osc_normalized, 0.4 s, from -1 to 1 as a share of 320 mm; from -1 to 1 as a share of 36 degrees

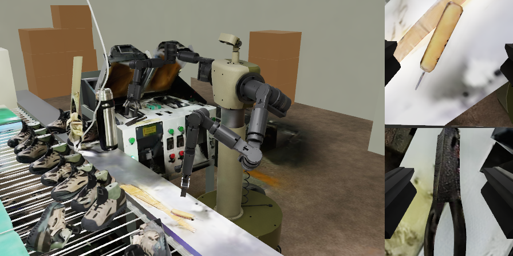R 508 -478 208, 26 23 -94, 67 -74 0, 55. L 449 432 123, 13 -6 -99, -37 -93 0, 78. Camera 863 1675 897, -32 -88 -34, -94 34 0

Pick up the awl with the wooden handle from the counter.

[0.000, 0.000, 0.000, 0.000, 0.000, 0.000, -0.43, -0.011, 0.055, -0.072, -0.030, -0.096, -0.375, -1.00]
